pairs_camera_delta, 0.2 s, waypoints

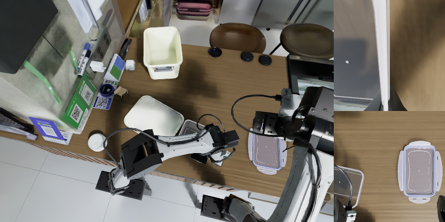R 331 42 587, 11 -3 99, 98 15 -11, 98. L 131 175 807, -9 32 94, -40 85 -33, 4. Camera 873, -4 -44 -90

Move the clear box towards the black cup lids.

R: position x=+0 y=+0 z=+0 | L: position x=+10 y=+5 z=+1 rotation rx=+1.0 ry=+1.5 rz=-0.7 grip=-4
